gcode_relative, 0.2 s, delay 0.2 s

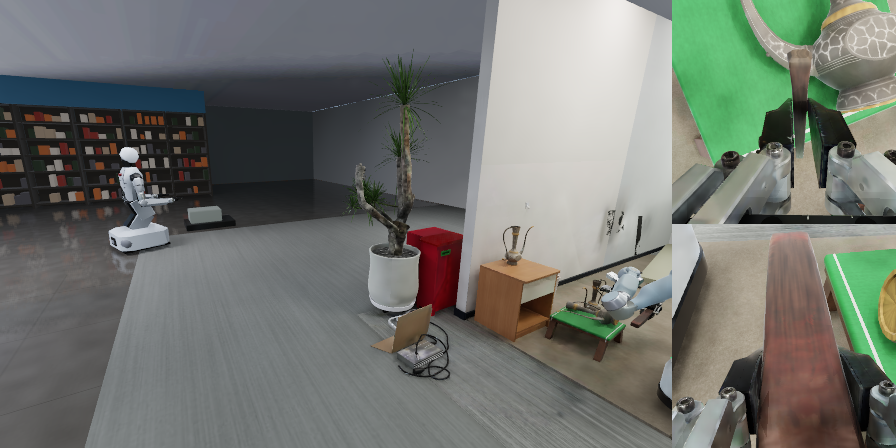R 238 -245 245, 1 86 -51, 100 -1 0, 40. L 371 -58 298, 30 -30 -91, -29 -93 21, 10. Camera -285 2298 1271, 83 -50 -24, -51 -86 0

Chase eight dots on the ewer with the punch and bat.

T1 G91 G1 X0.5 Y26.6 Z-36.6 A0.0 B0.0 C0.0 S0.0
T2 G91 G1 X6.7 Y12.2 Z-20.1 A3.3 B6.8 C3.4 S0.0
